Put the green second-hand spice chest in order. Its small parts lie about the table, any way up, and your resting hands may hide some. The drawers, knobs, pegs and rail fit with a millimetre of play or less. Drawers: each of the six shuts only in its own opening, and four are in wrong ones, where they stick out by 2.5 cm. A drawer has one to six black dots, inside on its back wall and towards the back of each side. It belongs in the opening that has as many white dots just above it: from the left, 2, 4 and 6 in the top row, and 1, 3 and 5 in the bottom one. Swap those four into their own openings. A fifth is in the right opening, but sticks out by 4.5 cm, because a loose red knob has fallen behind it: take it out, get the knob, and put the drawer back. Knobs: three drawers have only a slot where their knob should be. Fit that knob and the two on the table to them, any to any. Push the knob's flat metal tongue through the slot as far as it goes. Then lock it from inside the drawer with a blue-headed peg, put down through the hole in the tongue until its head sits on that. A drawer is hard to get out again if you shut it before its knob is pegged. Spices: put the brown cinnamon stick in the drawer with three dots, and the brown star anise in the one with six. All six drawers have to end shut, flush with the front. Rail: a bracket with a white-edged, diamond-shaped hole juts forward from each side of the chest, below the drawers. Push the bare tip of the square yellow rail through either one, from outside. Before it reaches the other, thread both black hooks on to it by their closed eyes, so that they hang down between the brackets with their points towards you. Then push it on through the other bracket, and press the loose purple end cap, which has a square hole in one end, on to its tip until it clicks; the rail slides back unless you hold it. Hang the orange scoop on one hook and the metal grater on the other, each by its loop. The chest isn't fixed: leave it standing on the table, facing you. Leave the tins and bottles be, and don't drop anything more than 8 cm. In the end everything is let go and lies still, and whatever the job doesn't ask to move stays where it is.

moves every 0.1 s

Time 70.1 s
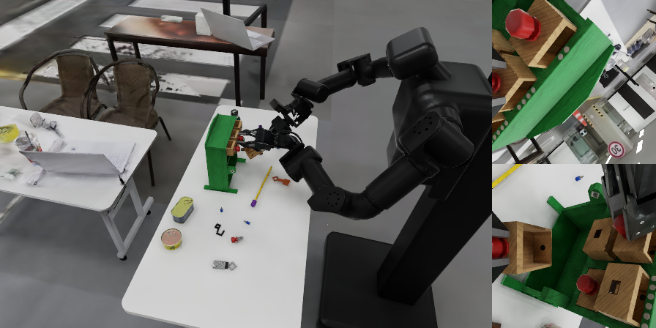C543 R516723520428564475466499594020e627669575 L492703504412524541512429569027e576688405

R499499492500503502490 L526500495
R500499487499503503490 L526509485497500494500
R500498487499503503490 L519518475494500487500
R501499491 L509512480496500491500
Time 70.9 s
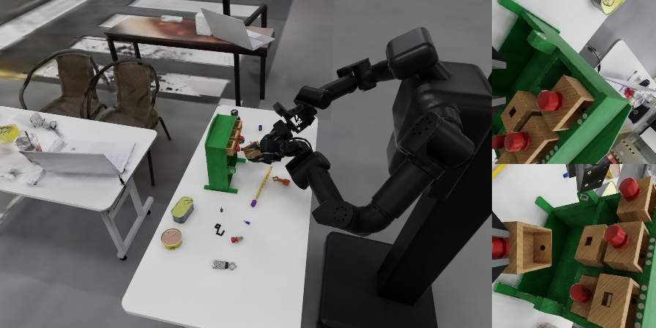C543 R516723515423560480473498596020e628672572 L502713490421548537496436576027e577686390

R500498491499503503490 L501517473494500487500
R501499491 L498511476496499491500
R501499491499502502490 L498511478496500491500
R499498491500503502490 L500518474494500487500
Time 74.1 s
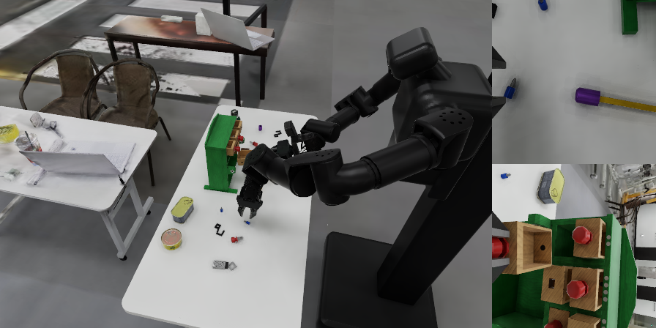C543 R510718491406534507506498600020e625692547 L500747441489599507595512471027e550641387

R496500492500504502490 L503502496493554503500
R494499492500504503490 L500500496493554503500
R493499493499504503490 L498500495493554504500
R493499494499504503490 L497500496493554504500
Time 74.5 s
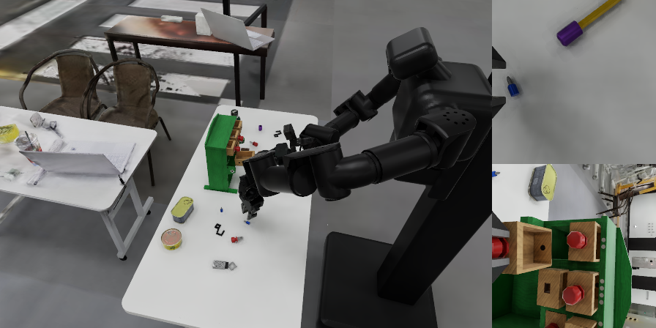C543 R508717489405530512512498599020e623693542 L501747441490599507544511411027e550637387

R496500496 L498500496496531502500
R496500496500501502490 L497499497496526502500e498501509
R495499497500502502490 L499500499496537503500e497501515
R495499496499502502490 L499500502497534502500
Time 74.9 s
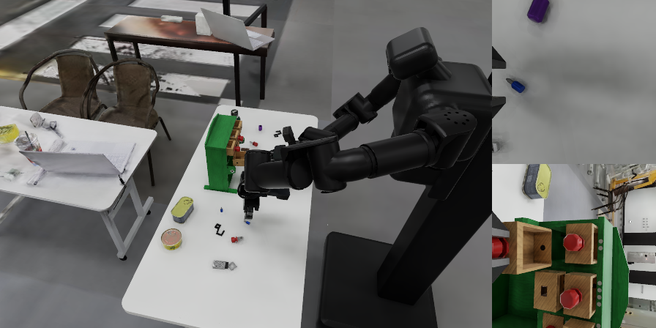C543 R506717487405528514515499599020e622694538 L500747440489599507497506400027e548636393

R495498495499503502490 L499500500496534502500
R494499496500503502490 L498499499495540503500
R495498495500502502490e491498495 L499499499495534502500
R498499498e493497500 L499498499497515501500
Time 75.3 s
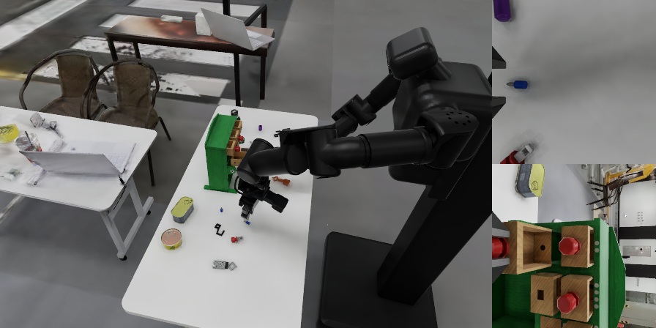C543 R504717486405526517518499598020e620694535 L500747441489599507453501412027e547634400

R499499499 L500499498499503500500
hold
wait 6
R498497500500501502490
R496495500501501504490
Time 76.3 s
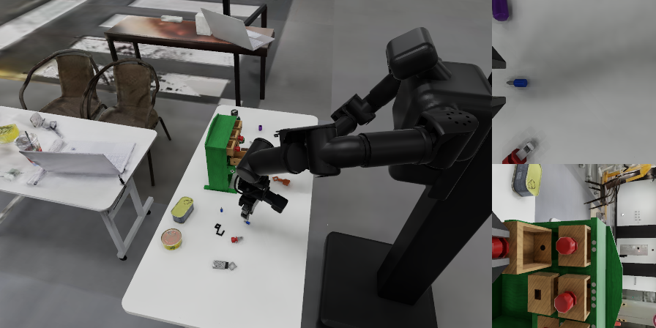C543 R504716486405524518519500598020e619693536 L500747440489599506451500413027e547633401

R494496500
R493499500
R494499499
R497498499
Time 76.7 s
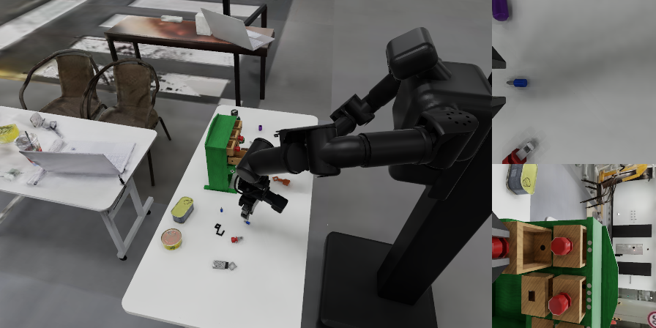C543 R502716487404522519519499598020e618693535 L500747440490599506451500413027e547633401

R499498499e496497503
Re496497504
hold
hold
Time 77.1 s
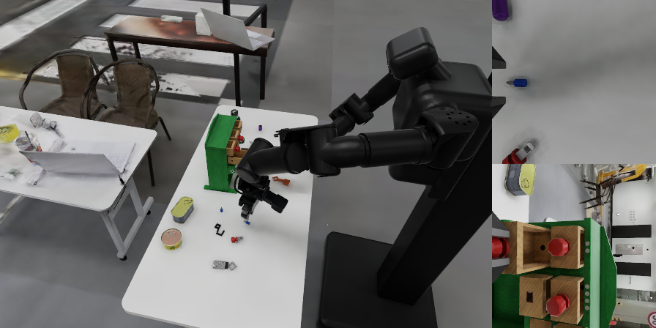C543 R501715486404522519519499598020e617692535 L500747440490599506451500413027e547633401

hold
hold
hold
R500501499
R500501499
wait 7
R499500500
R498500501
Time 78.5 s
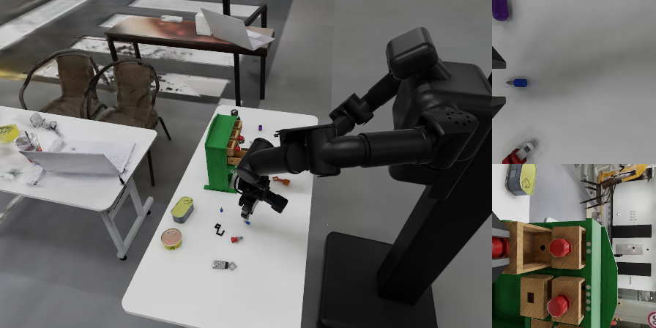C543 R501716486404522519519499598020e617692535 L500747440490599506451500413027e547633401

R497500501
R497500501
R495500501
R494500501
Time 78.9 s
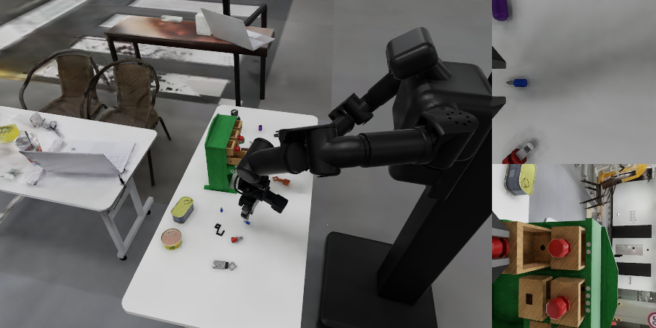C543 R500716486404522518519499598020e616692535 L500747440490599506451500413027e547633401

R495499501e493495503
R498500501e495496504
hold
hold
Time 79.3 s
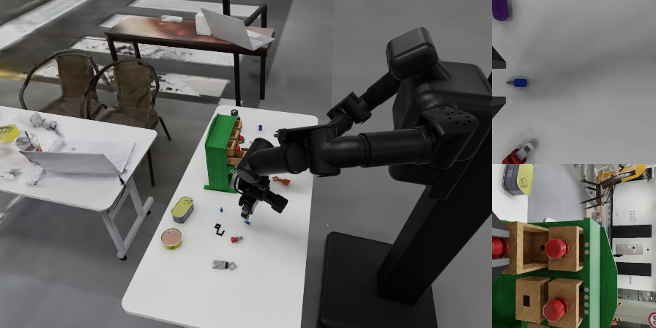C543 R499716486404522518519500598020e614691535 L500747440490599506451500413027e547633401

hold
R498500501500500500509
R497499502
R496499501
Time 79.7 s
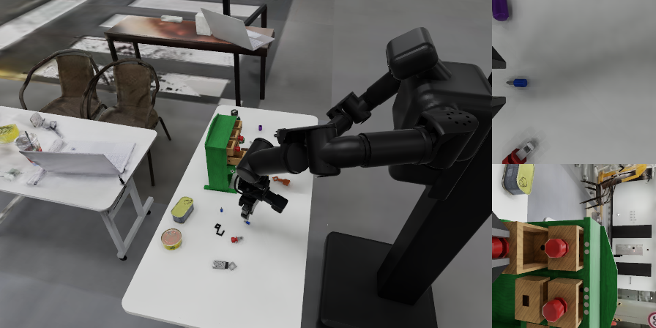C543 R499716487404522518519499598020e614691535 L500747440490599506451500413027e547633401

R495499501
R488499502
R481499504
R478498505e483491496
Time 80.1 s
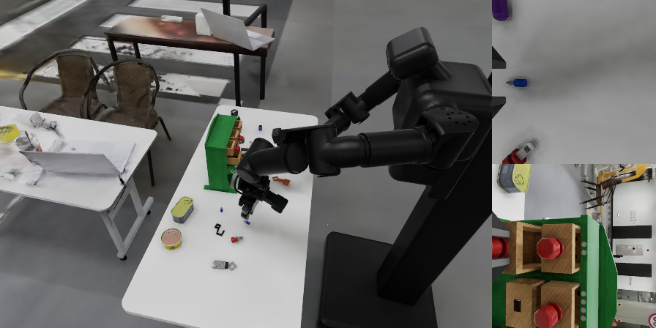C543 R494716488404522518519500598020e611690534 L500747440490599506451500413027e547633401

R478498505e483490496
R485497503
R488499503
R488500503
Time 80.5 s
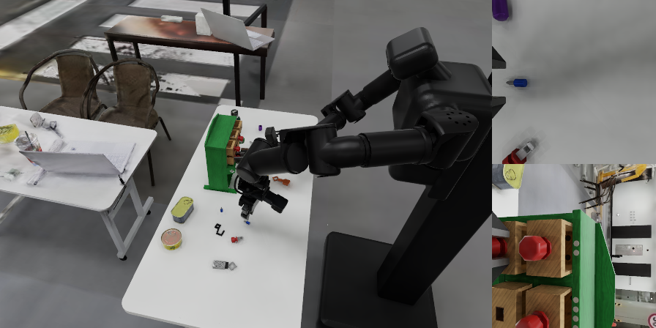C543 R488715489404522518519499598020e607687532 L500747440490599506451500413027e547633401

R487500503
R491500502
R493500502
R493500502e491493501
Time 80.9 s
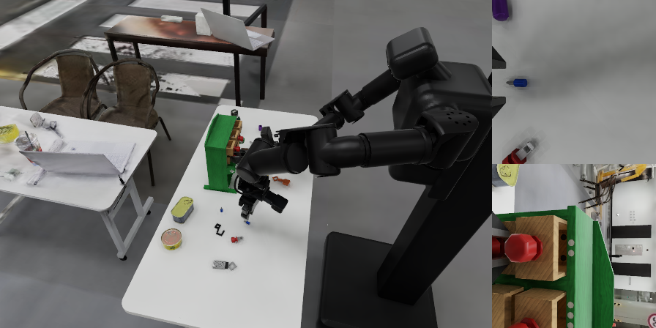C543 R484715489404522518519500598020e605686531 L500747440490599506451500413027e547633401

R494500502e491492502
R496499501501500500514
R499500501500500500510
R500500500500500500507
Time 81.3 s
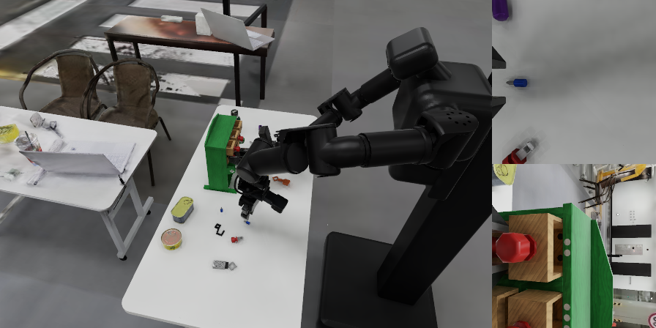C543 R483715490404522518519500598030e602684531 L500747440490599506451500413027e547633401

hold
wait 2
R497501501
R494501501
R493499501
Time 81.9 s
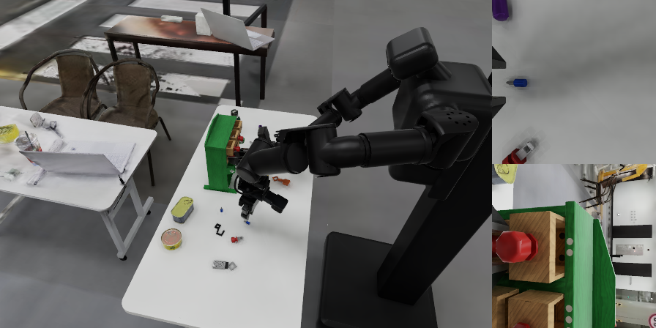C543 R482716490404522518519499598030e602684531 L500747440490599506451500413027e547633401

R496498500
R498498500
R499498500
R499498500
R499498500
R499498500
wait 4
R512499498 L505514497
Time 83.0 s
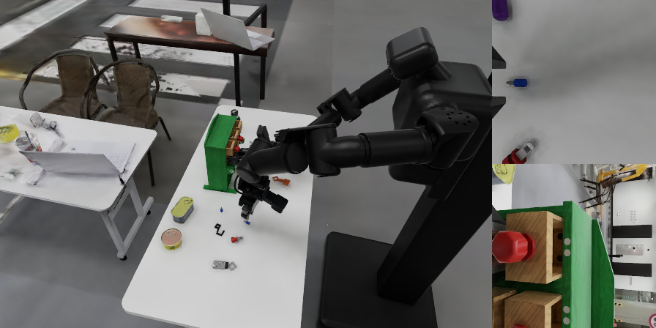C543 R481715490404522519519500598030e602684531 L500747440489599506451500413027e547634401

R525499496 L509528494
R523504496 L511525494
R522514508500502497510 L507515497
R523517520499505496510 L502508500
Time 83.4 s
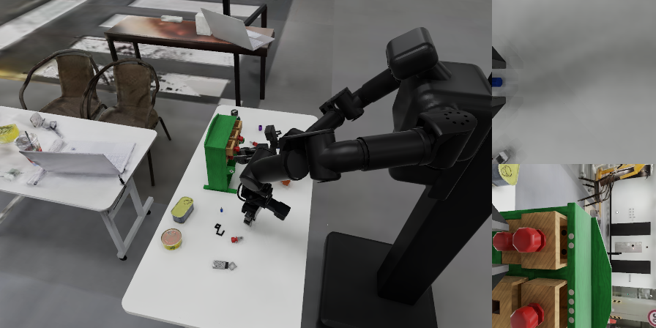C543 R489715491405522521521500598035e606686535 L503755438490599506451500413027e547638400

R526521525499505495508 L502508499
R523522527499505495500 L502506499
R520522529499505495500 L501505499
R519522531499506496500 L501505500
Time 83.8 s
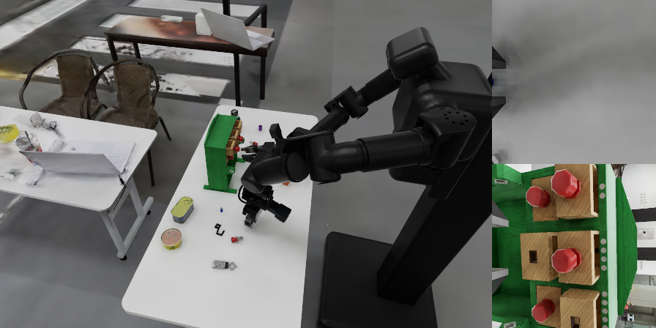C543 R497722502408528527528501596040e612688541 L504757438490599506451500413027e548639400

R513514519499504497500 L501503500
R513515518499504497500 L500502500
R514516524499504497500
R517522532499506495500 L500502500
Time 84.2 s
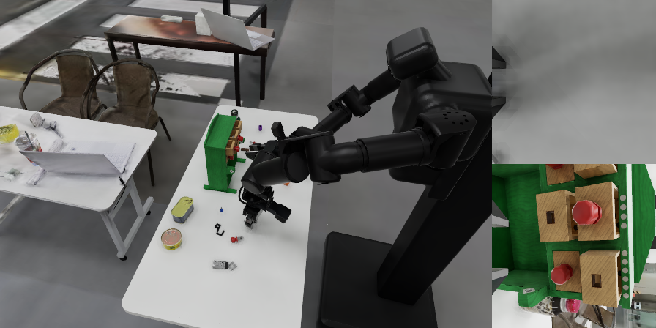C543 R501727512411531532534501594040e617689545 L504757438490599506451500413027e548639400

R517522533499506495500 L500502500
R517521531499506496500
R517522532499506496500
R512515519499503497500
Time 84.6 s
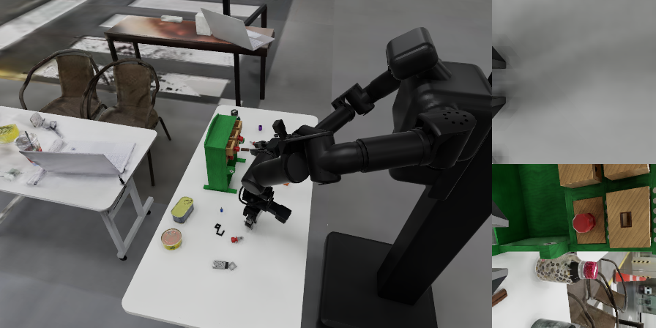C543 R506733523415536538541501591040e621689549 L504758438490599506451500413027e548639400

R512515520499503496500
R514517525499505496500
R516521532499506496500
R511516520500504497500
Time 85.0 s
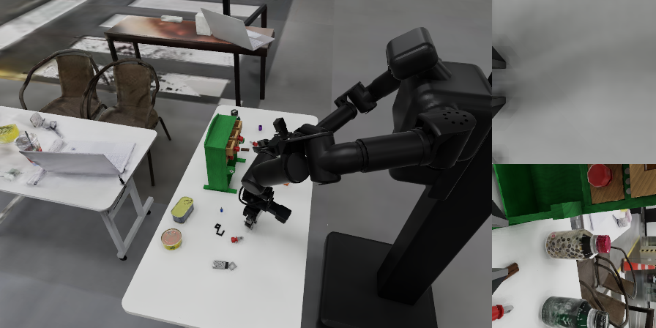C543 R510738533419540543547501588040e625689552 L504758438490599506451500413027e548640400

R511515520500504496500
R513517525499504496500
R515520531499505496500e514502504
R512516521500504497500e511503501
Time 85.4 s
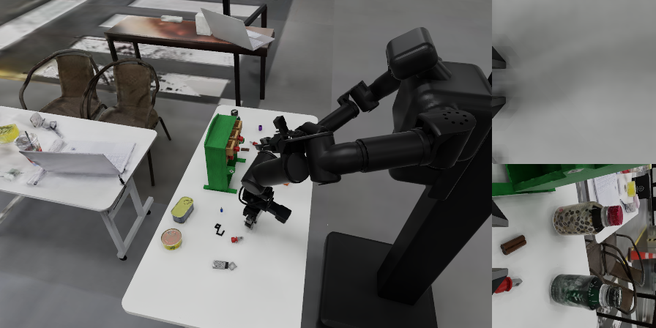C543 R513743542423543547552501585040e628689554 L504758438490599506451500413027e548640400

R511514515499503497500
R510512514499503497500
R509512516500503497500
R508511513500502498500
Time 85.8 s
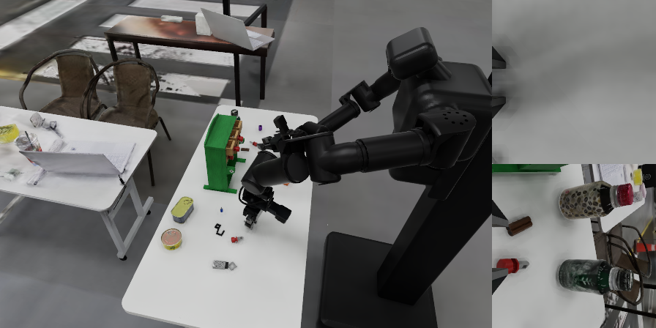C543 R515746548426546549555500584040e629689554 L504758438490599506451500413027e548640400

R507509510500502498500
R507508509
R506507507
R507508507500501498500
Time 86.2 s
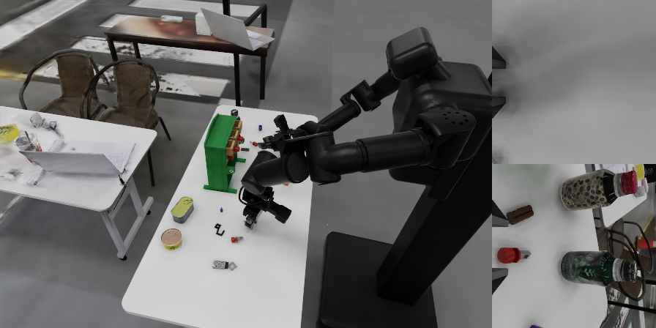C543 R516748551427546550556500583040e630689555 L504758438490599506451500413027e548640400

R507508507
R506508507500502498500
R505507505 L500500500500501500473
R504505501 L500500500500501500473
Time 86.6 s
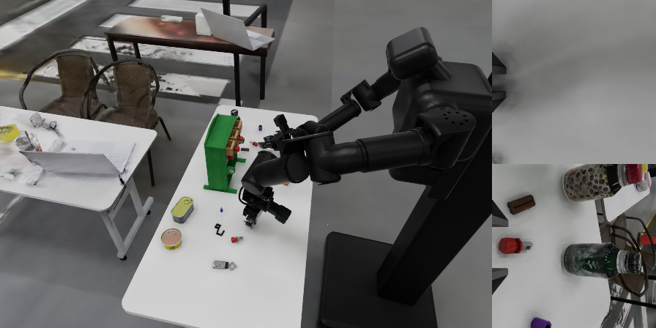C543 R517749553428547551558499582040e630689555 L504758438490599506451500413013e548640401

R503504499 L500500500500500500483
R503504499 L500500500500500500492
R502503499 L500500500500500500492
R502502499 L500500500500500500492
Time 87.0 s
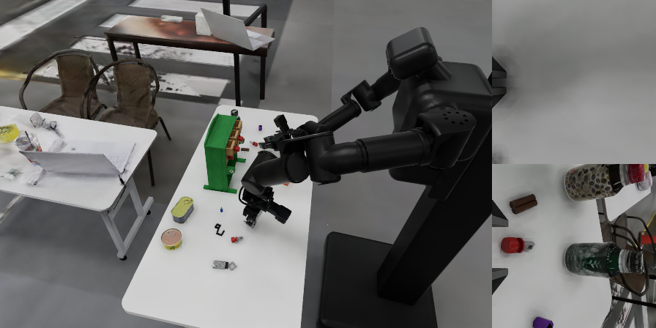C543 R518749553429548551558499581040e630689555 L504758438490599506450500413009e548640401

hold
hold
hold
hold
R489507507500499501500 L500489500
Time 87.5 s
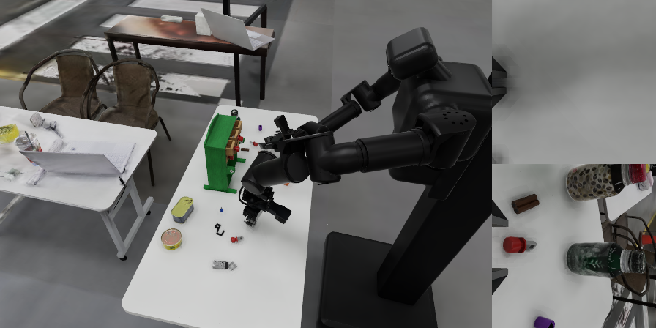C543 R518751553429548551558499582040e630689554 L504758438490599506450500413009e548639400

R478514513 L500478500
R479511513 L499482501502478499492
R484503508 L499492501505456497492
R490501505 L501500499506449496492
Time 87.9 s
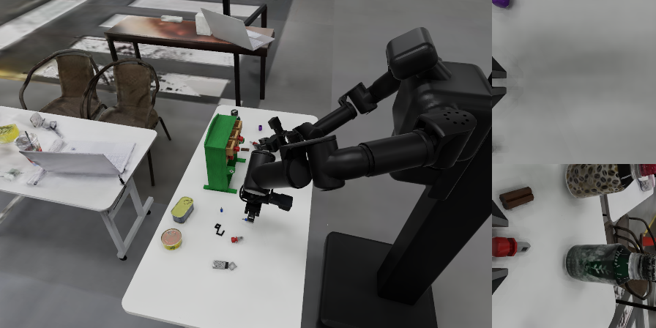C543 R511755557428548551557499582040e625689551 L503752438489599505490504401009e549638393

R493501504 L503502499506449496492
R495500503 L504502501506450496492e512519469
R496499502 L505502501506450496492e512520473
R498499502 L506501503507449496492
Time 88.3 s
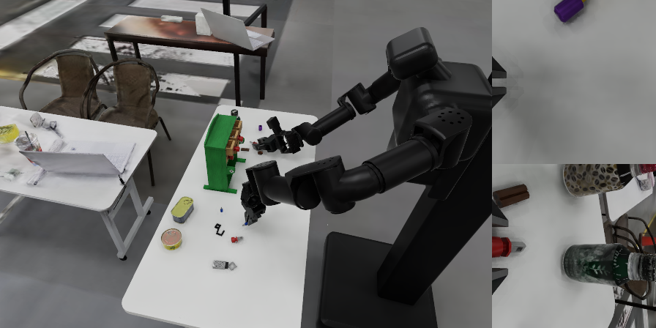C543 R510755558428547551557499582040e624689550 L503752437489599505561511421009e553645382

R498499501 L506500503507449496492
R498499500500500501460 L504500503506449497492
R499499500500500501460 L503501503506449497492
R499500501500500500472 L504500505506450497492
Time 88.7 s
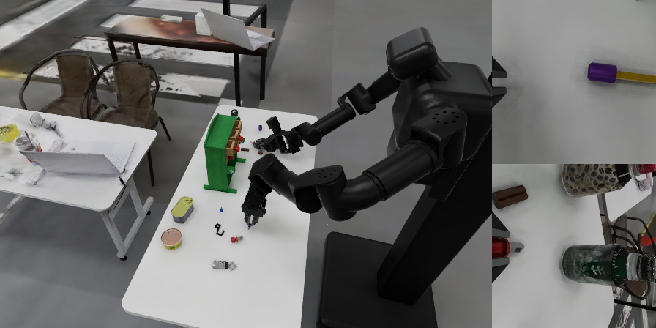C543 R510755558428547551557500582019e623689549 L504753436489599505598511486009e555652382

R500500501500500500482 L503500504506450496492
R500500500500500500482 L502500505507449496492e513538514
R500500500500500500482 L501500504507448497492e517544518
L505502504508447496492
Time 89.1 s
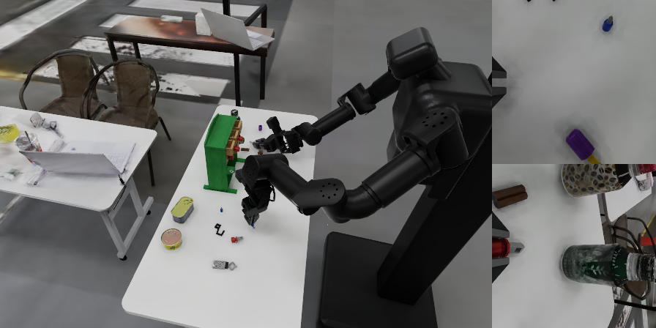C543 R510755558428547551557500582019e623689549 L503752437487599504583508555009e559666388

L504502503508447495492
L505503502509443494492
L507505501510439493492e535546537
L507493507510455500492e539544526
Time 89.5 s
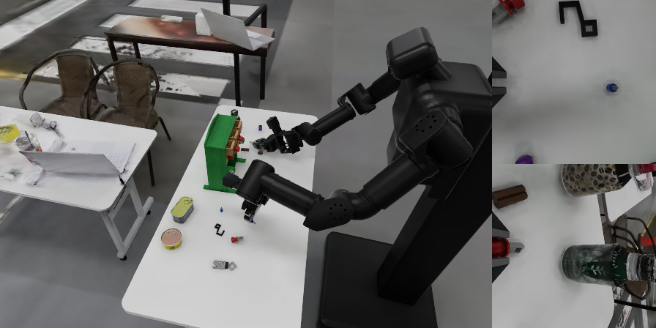C543 R510755558428547551557500582019e623689549 L501750439484599505542502591009e567679397

L509482514510469506492e542541515
L508482511507482507492e534530504
L504480514505493510492
L498476521504498514492
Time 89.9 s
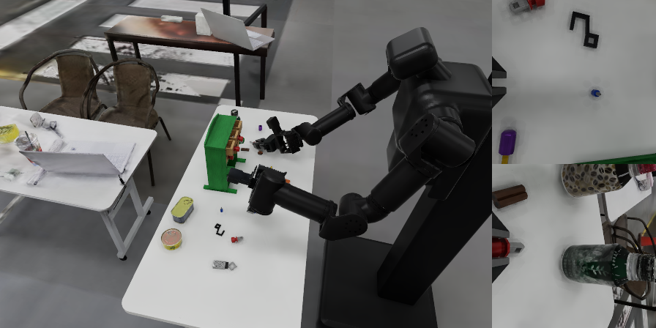C543 R510755558428547551557500582019e623689549 L503742445471595509522497598009e578689400

L498480521503500512492
L499481521502500512492e509504488
L498477524503499514492e508503485
L500482519501501511492
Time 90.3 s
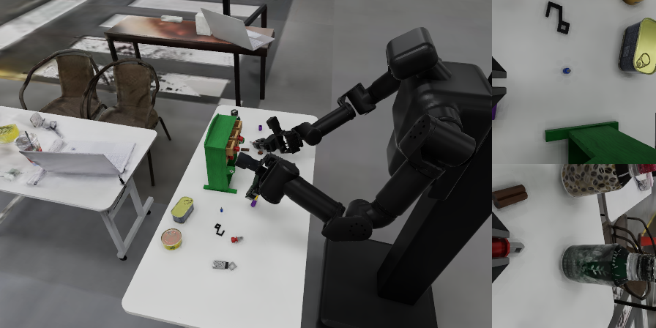C543 R510755558428547551557500582019e623689549 L502734454455588512521497598009e583692397

L500482521501501511492
L497477524503499514492
L500481524503500512492e505502495
L501482523502500511491e502500494
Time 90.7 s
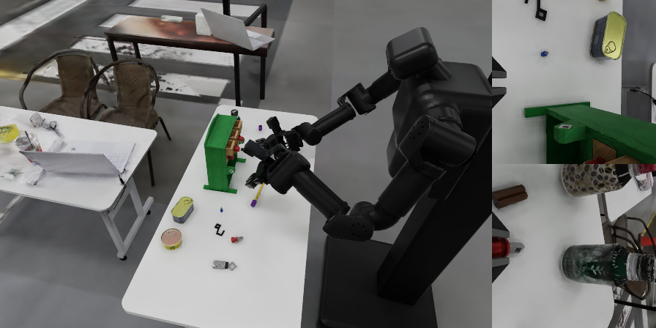C543 R510755558428547551557500582019e623689549 L501727462442580515521497598009e586693397

L498478524502500514492
L499479522502501512491
L501481523503501511491
L498478526503500514491
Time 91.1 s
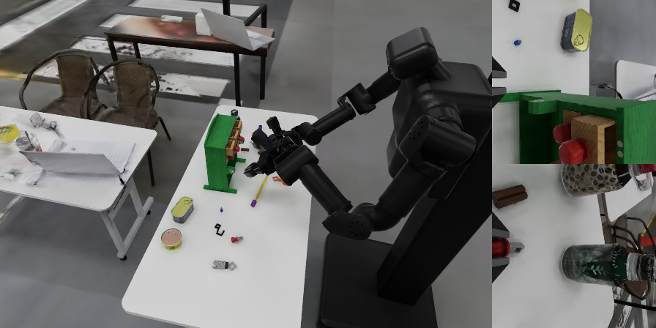C543 R510755558428547551557500582019e623689549 L499718471427566516520499598009e587694397

L501481524503500511492
L501481524503500511492e495498502
L498477526503500514492e493497503
L499481523501501512492
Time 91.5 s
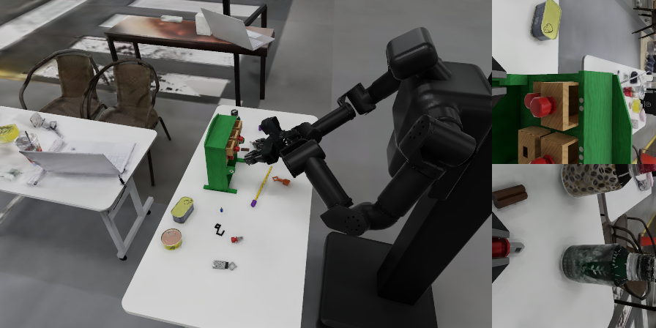C543 R510755558428547551557500582019e623689549 L498710481416552518520499598009e586694399

L500482524502500511492
L498478526503499514491
L500481524503501511492e492496507
L500482523502501510492e489494507
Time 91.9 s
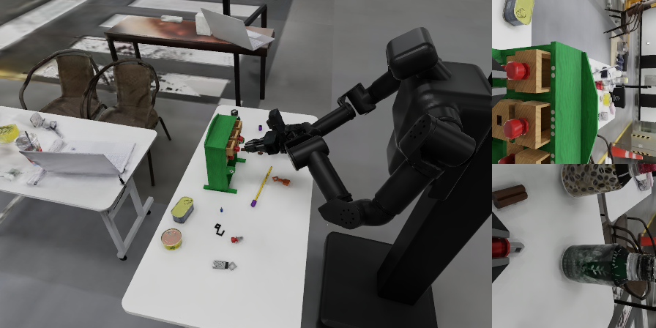C543 R510755558428547551557500582019e623689549 L498702490409537519520499598009e585694404

L496480521501499512491
L499482523502500512491
L500490514502500506491
L500492510501500505491
